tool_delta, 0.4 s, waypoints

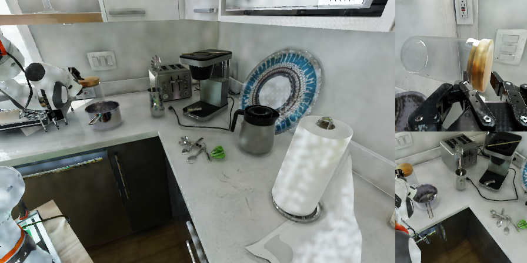R -624 317 1016, -10 41 91, -5 -91 41, 41. Camera 527, -1 53 85, 100 1 0

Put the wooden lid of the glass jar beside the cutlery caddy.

R499505520502500501499
